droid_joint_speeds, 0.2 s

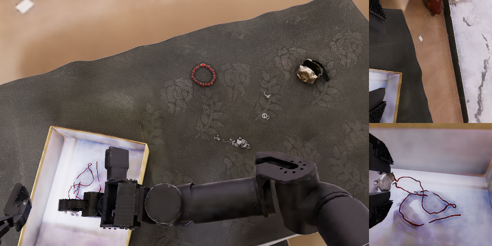R joints -41 -4 90 -76 -129 -10 -35, 318 254 51, 22 61 -76, -26 -72 -65, 32. L joints 19 11 27 -154 -14 71 -55, 376 334 297, 79 -21 -58, -28 -96 -4, 82. Camera 163 13 1165, 25 -7 -97, -28 -96 0

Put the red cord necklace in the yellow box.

[0.01, 0.08, 0.01, 0.21, -0.01, 0.08, 0.13, 0.41, 0.00, 0.00, 0.00, 0.00, 0.00, 0.00, 0.00, 0.00]
